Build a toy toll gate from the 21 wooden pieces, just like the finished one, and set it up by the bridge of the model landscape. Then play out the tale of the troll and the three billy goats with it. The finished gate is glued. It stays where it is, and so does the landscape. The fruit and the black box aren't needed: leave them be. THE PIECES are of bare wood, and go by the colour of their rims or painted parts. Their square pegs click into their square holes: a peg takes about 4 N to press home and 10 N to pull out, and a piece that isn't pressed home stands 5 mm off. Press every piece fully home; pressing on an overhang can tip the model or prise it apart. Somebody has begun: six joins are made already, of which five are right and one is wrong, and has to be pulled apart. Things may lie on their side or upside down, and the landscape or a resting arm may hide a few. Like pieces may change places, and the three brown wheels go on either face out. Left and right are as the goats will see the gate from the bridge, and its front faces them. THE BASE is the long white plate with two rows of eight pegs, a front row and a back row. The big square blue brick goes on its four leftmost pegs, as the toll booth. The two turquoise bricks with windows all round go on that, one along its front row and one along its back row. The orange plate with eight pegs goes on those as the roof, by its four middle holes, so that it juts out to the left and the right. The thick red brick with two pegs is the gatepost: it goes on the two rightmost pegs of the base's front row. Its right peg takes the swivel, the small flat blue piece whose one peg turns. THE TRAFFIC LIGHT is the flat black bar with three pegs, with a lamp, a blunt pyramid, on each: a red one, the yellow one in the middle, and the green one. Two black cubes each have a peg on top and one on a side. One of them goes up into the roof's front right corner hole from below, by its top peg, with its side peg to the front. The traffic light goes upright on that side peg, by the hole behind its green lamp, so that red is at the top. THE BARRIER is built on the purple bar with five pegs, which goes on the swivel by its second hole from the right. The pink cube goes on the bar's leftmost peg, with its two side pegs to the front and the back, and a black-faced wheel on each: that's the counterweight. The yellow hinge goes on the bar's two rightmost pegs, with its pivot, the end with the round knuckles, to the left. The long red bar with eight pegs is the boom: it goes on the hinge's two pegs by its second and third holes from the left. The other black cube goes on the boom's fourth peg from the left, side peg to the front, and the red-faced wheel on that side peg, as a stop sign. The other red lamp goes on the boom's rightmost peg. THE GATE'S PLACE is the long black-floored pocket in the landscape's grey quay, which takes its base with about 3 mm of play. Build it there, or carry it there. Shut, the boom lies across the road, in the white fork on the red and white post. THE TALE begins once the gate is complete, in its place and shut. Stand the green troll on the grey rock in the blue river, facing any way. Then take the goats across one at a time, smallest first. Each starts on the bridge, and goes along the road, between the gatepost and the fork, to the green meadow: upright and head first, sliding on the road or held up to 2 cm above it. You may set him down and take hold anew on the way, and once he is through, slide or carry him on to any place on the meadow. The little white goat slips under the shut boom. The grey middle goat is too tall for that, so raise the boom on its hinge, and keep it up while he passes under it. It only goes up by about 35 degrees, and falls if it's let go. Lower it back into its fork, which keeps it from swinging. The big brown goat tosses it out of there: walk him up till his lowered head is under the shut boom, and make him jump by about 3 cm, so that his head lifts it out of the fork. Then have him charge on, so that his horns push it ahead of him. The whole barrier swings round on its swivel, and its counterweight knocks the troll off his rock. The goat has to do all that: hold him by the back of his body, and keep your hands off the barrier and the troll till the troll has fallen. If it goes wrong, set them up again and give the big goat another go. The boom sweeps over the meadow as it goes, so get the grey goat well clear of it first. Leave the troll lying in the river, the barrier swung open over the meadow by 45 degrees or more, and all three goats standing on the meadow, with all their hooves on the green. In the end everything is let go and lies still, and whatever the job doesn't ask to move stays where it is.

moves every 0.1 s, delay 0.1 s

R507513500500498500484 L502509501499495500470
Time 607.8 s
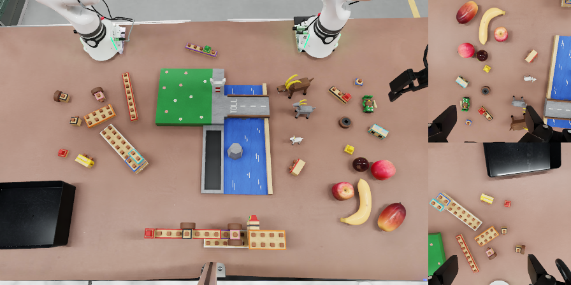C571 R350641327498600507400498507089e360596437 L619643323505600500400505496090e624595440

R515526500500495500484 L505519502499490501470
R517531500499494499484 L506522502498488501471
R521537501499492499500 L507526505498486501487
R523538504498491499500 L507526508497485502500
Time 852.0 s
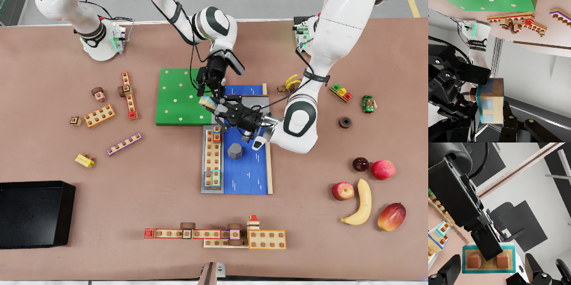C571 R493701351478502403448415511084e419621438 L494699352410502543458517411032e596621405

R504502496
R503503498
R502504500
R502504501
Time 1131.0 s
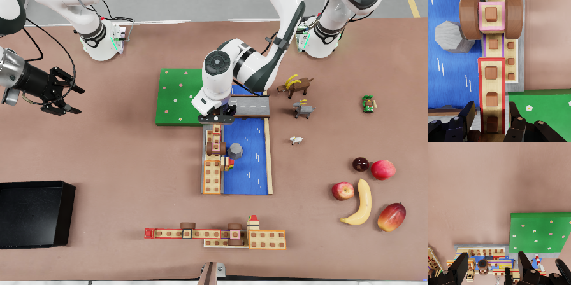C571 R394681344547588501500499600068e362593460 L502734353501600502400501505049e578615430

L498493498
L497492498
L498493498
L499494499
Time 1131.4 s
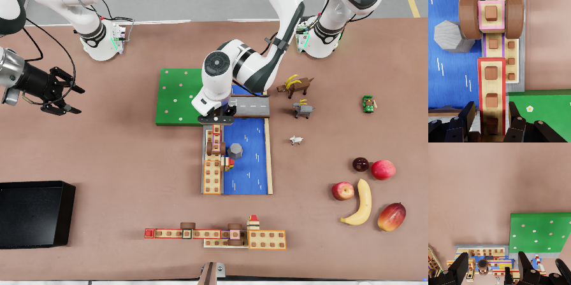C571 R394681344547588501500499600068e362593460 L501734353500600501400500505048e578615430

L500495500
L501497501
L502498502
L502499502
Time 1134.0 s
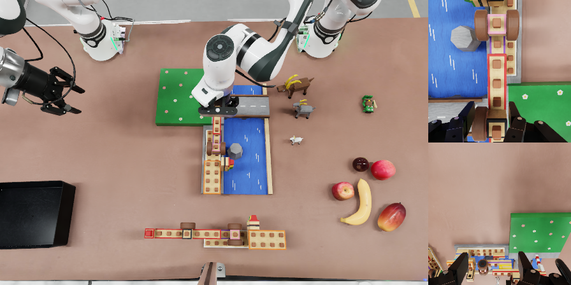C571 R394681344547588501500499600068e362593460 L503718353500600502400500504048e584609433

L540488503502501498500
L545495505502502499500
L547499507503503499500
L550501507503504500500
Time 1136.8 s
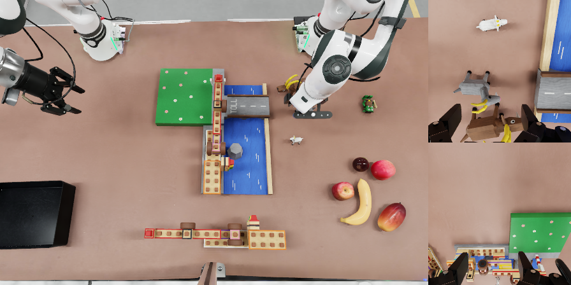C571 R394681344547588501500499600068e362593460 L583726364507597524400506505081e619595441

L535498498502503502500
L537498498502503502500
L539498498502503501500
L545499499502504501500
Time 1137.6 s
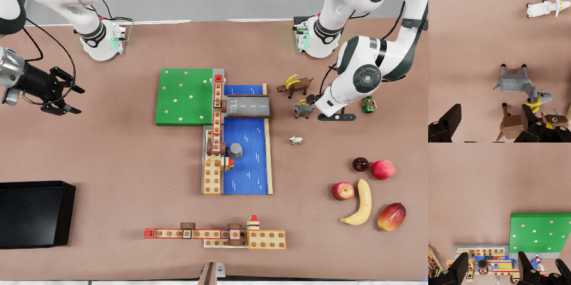C571 R394681344547588501500499600068e362593460 L605730368508595531400507506081e624595441

L535497497501503502500
L537498497501503501500
L540499497502503501500
L546500498502504501500
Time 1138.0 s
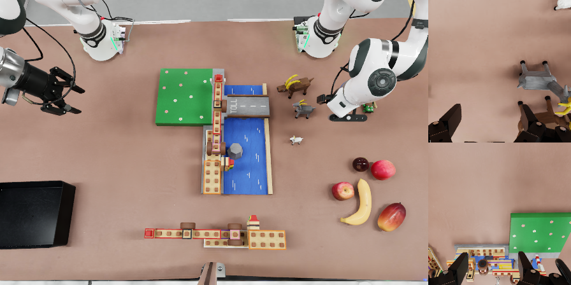C571 R394681344547588501500499600068e362593460 L617732369508593535400506506081e626595441

L538499496501503501500
L541500495502503500500
L543501495502503499500
L549503495503504499500
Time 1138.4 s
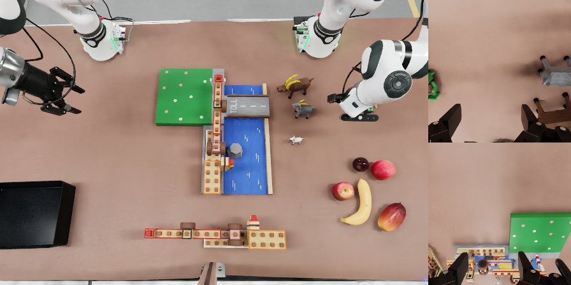C571 R394681344547588501500499600068e362593460 L628733371507592537400505506081e628595441

L541503494502504499500
L544504494502503498500
L547505494502504498500
L553506494503504498500
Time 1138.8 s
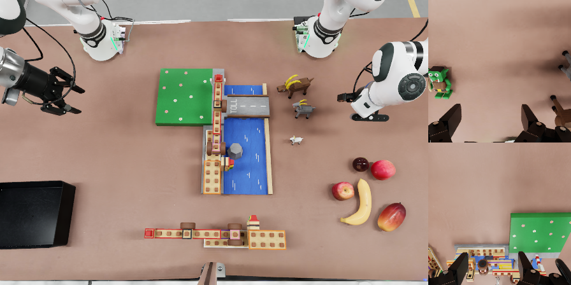C571 R394681344547588501500499600068e362593460 L637734373507591540400504507081e628595440

L544504491502504498500
L546505490501503497500
L548506489501504497500
L554508489501504497500
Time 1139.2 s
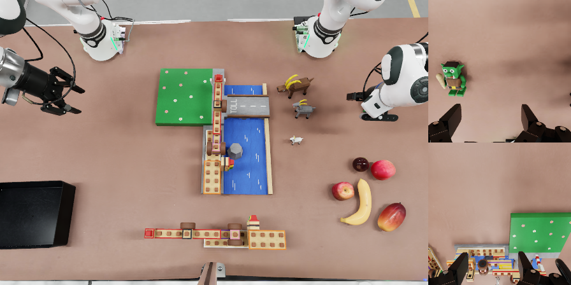C571 R394681344547588501500499600068e362593460 L647736376507590543400504507081e627596437

L546506488501504497500
L546509489501504497500
L542510490501504497500
L540512491501503498500e491511473
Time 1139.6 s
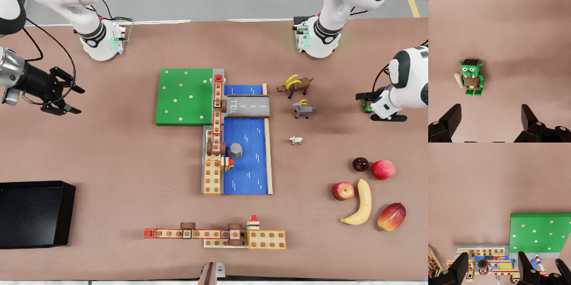C571 R394681344547588501500499600068e362593460 L658739378508589545400505508081e625597433

L536511490500503498500e493511474
L528512490
L520512490
L514512490499503500500
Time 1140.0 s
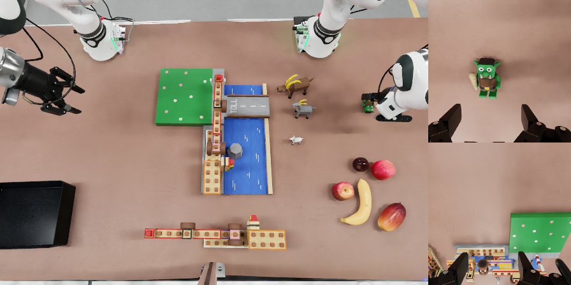C571 R394681344547588501500499600068e362593460 L666742380510588547401507508081e624599428

L510512491
L509513492
L508513493
L507513493
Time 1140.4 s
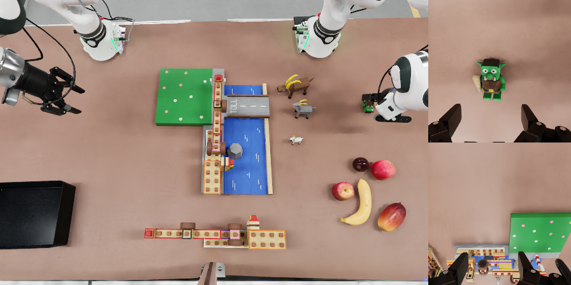C571 R394681344547588501500499600068e362593460 L668745381512587547401508510081e623600426

L506513492
L505510490
L505508489
L504506488
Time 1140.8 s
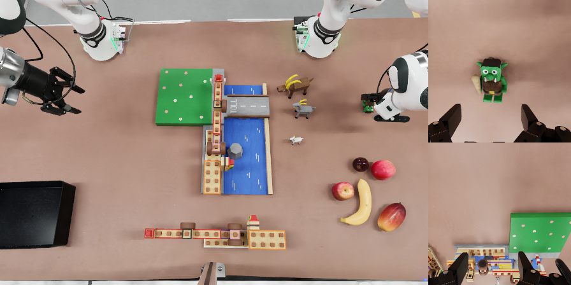C571 R394681344547588501500499600068e362593460 L668747382512587548401508510081e623601425

L504505487
L504505487
L504505487
L505504489
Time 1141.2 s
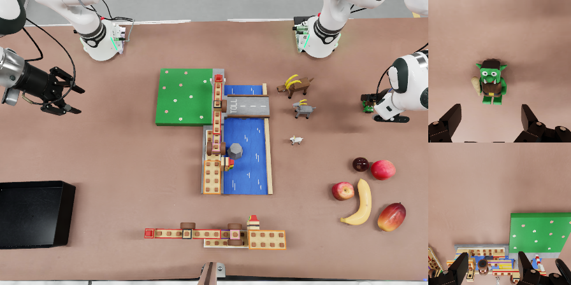C571 R394681344547588501500499600068e362593460 L668747381511588547401507510081e622601424

L505502492
L503500494
L501499496
L500499498
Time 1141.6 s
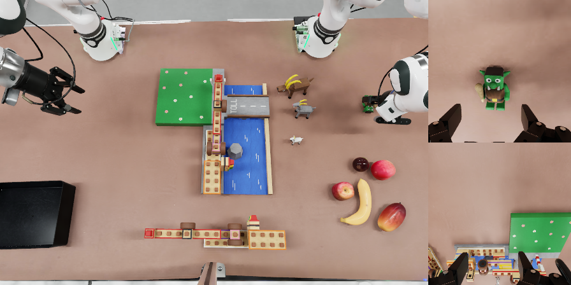C571 R394681344547588501500499600068e362593460 L670748379511588545401507511081e622602422

hold
L499499502
L499499502
L499499502
L499499502
L499499502
L499499502
L499499502
L499499502
L499499502
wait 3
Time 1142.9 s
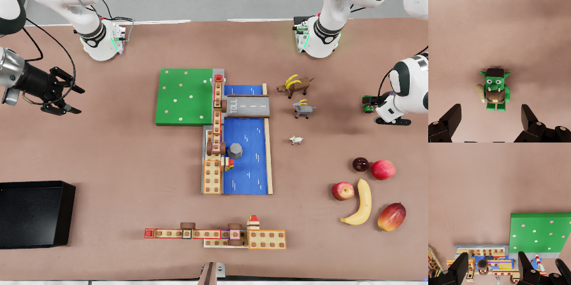C571 R394681344547588501500499600068e362593460 L670748379511588546401507511081e622602422

L500507505503499503500
L500514508505498505500
L503517509506498505500
L506519507505499502500
L507519505504501500500
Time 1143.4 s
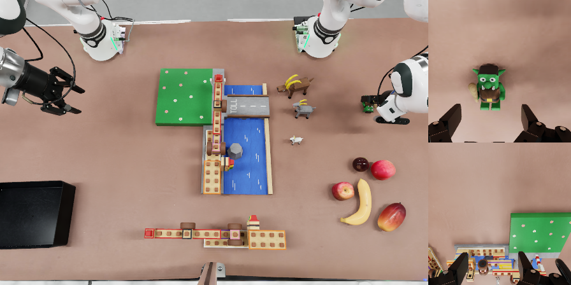C571 R394681344547588501500499600068e362593460 L668751382505588548400500508081e622603420

L505517502503501499500
L504516500
L505515499
L506513498
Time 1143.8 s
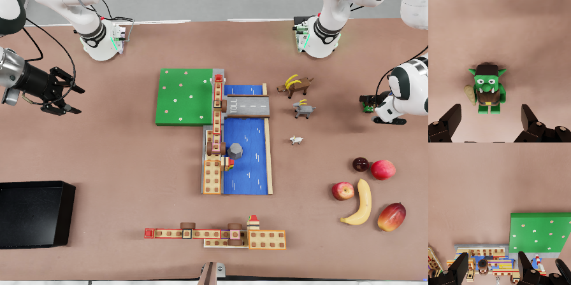C571 R394681344547588501500499600068e362593460 L669754385503586551400499508081e621605416

L506513498
L506513499
L505513499
L504512499
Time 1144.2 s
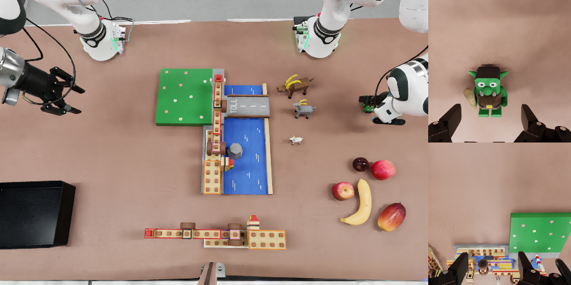C571 R394681344547588501500499600068e362593460 L669756385504586551400499508081e620606415

L504510499
L503509498
L503508498
L502507499
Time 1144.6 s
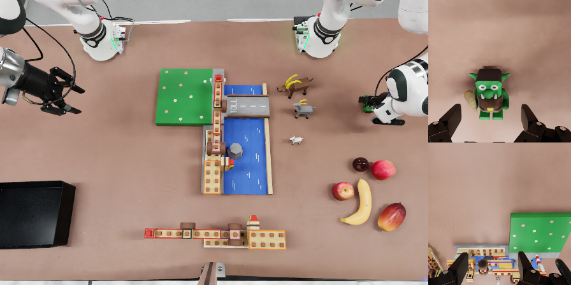C571 R394681344547588501500499600068e362593460 L670757385504586551400500508081e620607414

L502505500
L501503500
hold
hold
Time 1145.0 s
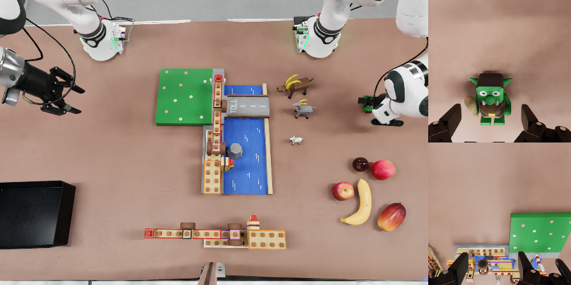C571 R394681344547588501500499600068e362593460 L670759385505586551400501509081e620608412

hold
hold
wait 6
L500498499500500500460
L500499500500500500460
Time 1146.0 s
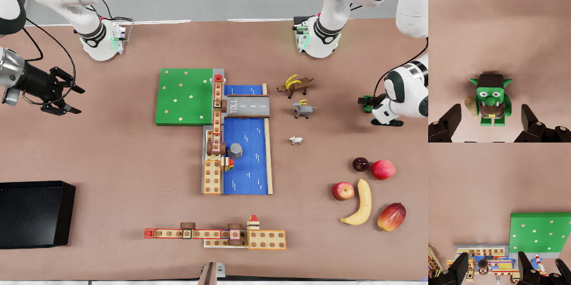C571 R394681344547588501500499600068e362593460 L670759385505586551400501509080e619608412

L500499500500500500460
L499499501500500500460
L500499501500500500460
L500499501500500500460
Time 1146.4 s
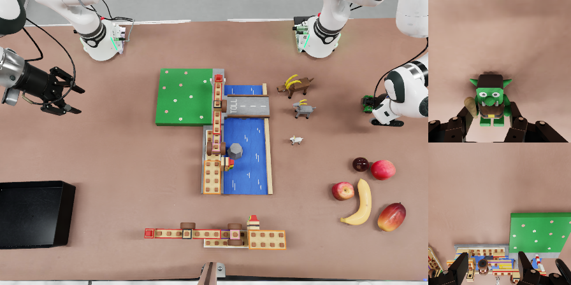C571 R394681344547588501500499600068e362593460 L670759385505586551400501509051e619608412

L500499501500500500460
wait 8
L499492501
L499485501
L499478501
L499473502
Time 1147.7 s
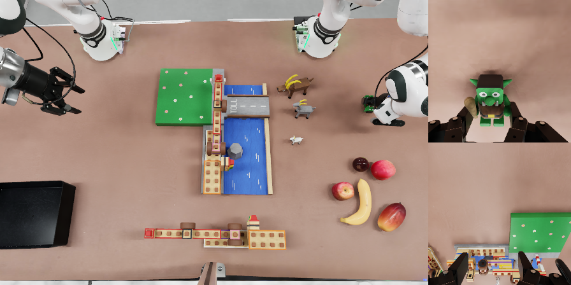C571 R394681344547588501500499600068e362593460 L670757384504586550400500508051e620607414

L494472500
L489472499501502499490
L477474494501504502490
L467476491502507505490
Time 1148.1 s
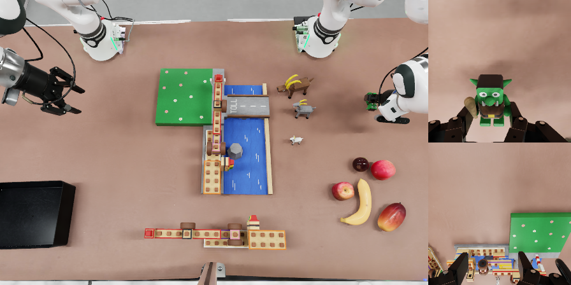C571 R394681344547588501500499600068e362593460 L668750383502587550400497509051e622603419

L471481491502507505490
L468484488502509507490
L465486485501510509490
L459486482501510511490
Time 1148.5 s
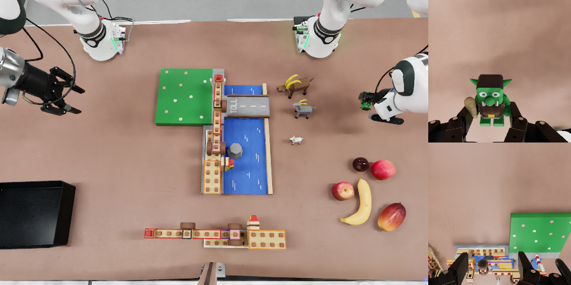C571 R394681344547588501500499600068e362593460 L659745381498587550402489516051e623601425

L467490485501507508490
L464491484501508510490
L461492483500509512490
L458493482500509513490
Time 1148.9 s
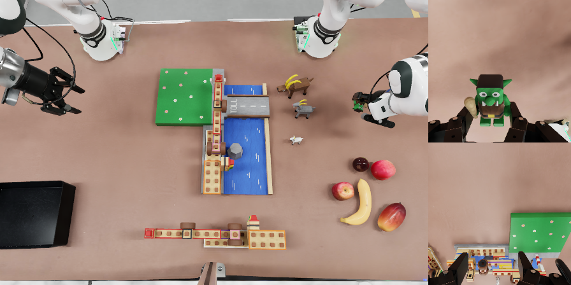C571 R394681344547588501500499600068e362593460 L649742377494586550405479524051e623600426

L454493481500510514490
L452493480499511515490
L457494482500510513490
L457495481499511514490
